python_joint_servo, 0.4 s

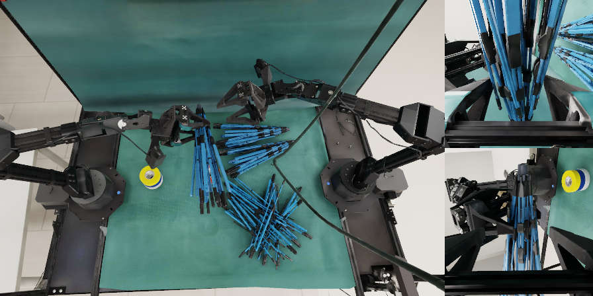R joints -28 -10 17 63 34 19, 126 -6 356, -8 93 -35, 1 -35 -94, 70. L joints 18 -25 35 -42 19 135, 94 61 321, 8 -91 -40, -5 40 -92, 59. Camera -287 19 980, 43 -2 -90, -4 -100 0
right.servo_j([-0.492, -0.177, 0.290, 1.107, 0.596, 0.339])
right.gripper.move(0.070)
left.servo_j([0.321, -0.437, 0.603, -0.736, 0.331, 2.364])
left.gripper.move(0.059)

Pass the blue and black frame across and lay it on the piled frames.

left.servo_j([0.321, -0.437, 0.599, -0.742, 0.326, 2.370])
left.gripper.move(0.018)
